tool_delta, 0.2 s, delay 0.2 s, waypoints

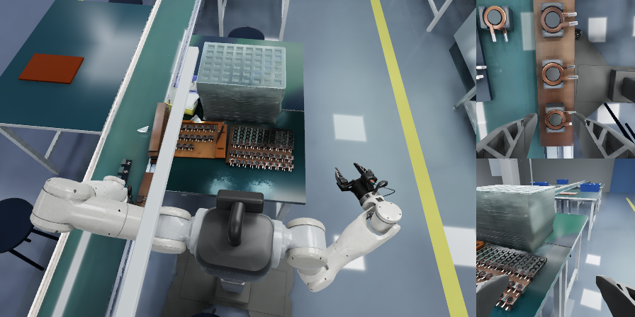R 450 984 511, -27 26 93, 96 1 28, 82. L -448 1172 373, 0 100 0, 99 0 -13, 34. Camera 1243, 1 87 49, 100 -2 0

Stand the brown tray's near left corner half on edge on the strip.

L547554490499502545501
